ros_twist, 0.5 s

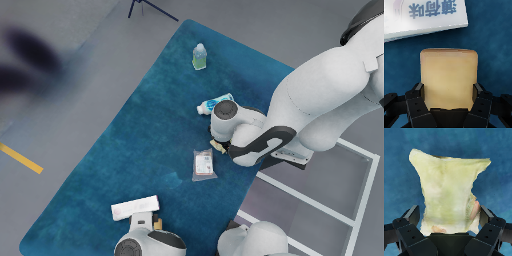R 228 -92 51, -11 4 -99, -91 39 11, 80. L 313 348 64, -1 0 -100, -86 -51 1, 59. Camera 241 163 989, 13 -27 -95, -89 -45 0

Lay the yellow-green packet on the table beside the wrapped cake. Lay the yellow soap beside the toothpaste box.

right_twist: {linear: {x: 0.001, y: 0.001, z: -0.041}, angular: {x: 0.00, y: 0.00, z: 0.00}}
right_gripper: {position: 0.080}
left_twist: {linear: {x: -0.002, y: 0.009, z: -0.046}, angular: {x: 0.00, y: 0.00, z: 0.00}}
left_gripper: {position: 0.020}
